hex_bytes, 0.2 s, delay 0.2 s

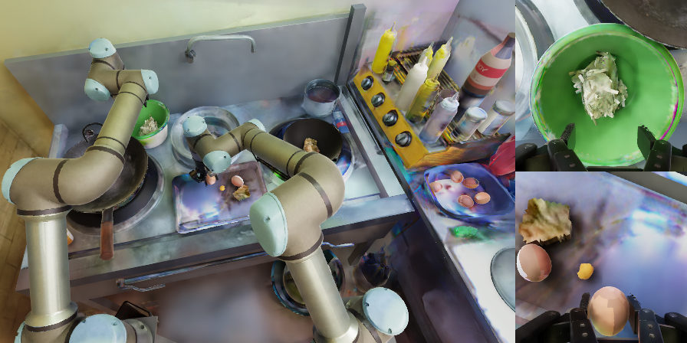R -211 1015 658, 1 100 -1, -83 0 -55, 42. L -527 886 954, -2 98 20, -100 0 -7, 68. Camera 1085, -2 83 56, 100 2 0

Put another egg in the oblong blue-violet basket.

7FF7FF76D7FB80080A8E6800800800800800800450
